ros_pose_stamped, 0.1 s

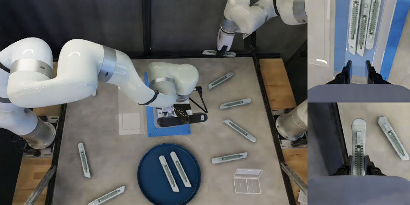R 350 -264 96, 0 0 -100, -99 15 0, 22. L 58 -8 94, 2 14 -99, 17 -98 -13, 26. Camera -323 60 978, 43 -1 -90, -3 -100 -1
right_pose: {position: {x: 0.3503, y: -0.2639, z: 0.0961}, orientation: {x: -0.651, y: 0.759, z: -0.002, w: 0.001}}
right_gripper: {position: 0.0222}
left_pose: {position: {x: 0.0584, y: -0.0083, z: 0.0938}, orientation: {x: -0.994, y: -0.086, z: -0.017, w: 0.069}}
left_gripper: {position: 0.0263}

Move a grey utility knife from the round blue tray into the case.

right_gripper: {position: 0.0000}
left_pose: {position: {x: -0.0249, y: -0.0146, z: 0.0946}, orientation: {x: -0.992, y: -0.113, z: -0.017, w: 0.047}}
left_gripper: {position: 0.0257}
